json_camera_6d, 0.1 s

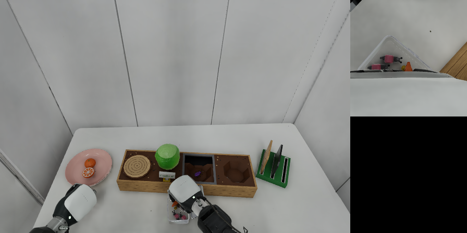R 4 330 814, -34 74 59, -65 -63 42, 13, tips -57 135 171, -52 171 165, -41 122 106, -58 127 97, -85 124 93. L -351 300 773, -54 11 84, 71 -48 52, 76, tips -4 104 190, -5 201 181, 5 124 115, 24 129 113, 45 130 116. Camera 834, -1 -74 -68
{"right": {"position": [0.004, 0.330, 0.814], "rotation": [-0.677, 0.240, -0.696, -0.652, -0.633, 0.417], "gripper": 0.013, "thumb": [-0.057, 0.135, 0.171], "index": [-0.052, 0.171, 0.165], "middle": [-0.041, 0.122, 0.106], "ring": [-0.058, 0.127, 0.097], "little": [-0.085, 0.124, 0.093]}, "left": {"position": [-0.351, 0.300, 0.773], "rotation": [-0.457, -0.871, -0.182, 0.708, -0.480, 0.518], "gripper": 0.076, "thumb": [-0.004, 0.104, 0.190], "index": [-0.005, 0.201, 0.181], "middle": [0.005, 0.124, 0.115], "ring": [0.024, 0.129, 0.113], "little": [0.045, 0.130, 0.116]}}

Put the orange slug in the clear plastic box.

{"right": {"position": [0.005, 0.336, 0.814], "rotation": [-0.677, 0.228, -0.700, -0.649, -0.634, 0.421], "gripper": 0.023, "thumb": [-0.057, 0.135, 0.171], "index": [-0.053, 0.173, 0.165], "middle": [-0.041, 0.122, 0.106], "ring": [-0.058, 0.127, 0.097], "little": [-0.085, 0.124, 0.093]}, "left": {"position": [-0.351, 0.303, 0.780], "rotation": [-0.456, -0.871, -0.184, 0.709, -0.480, 0.517], "gripper": 0.037, "thumb": [-0.004, 0.114, 0.189], "index": [-0.005, 0.191, 0.182], "middle": [0.005, 0.124, 0.115], "ring": [0.024, 0.129, 0.113], "little": [0.045, 0.130, 0.116]}}
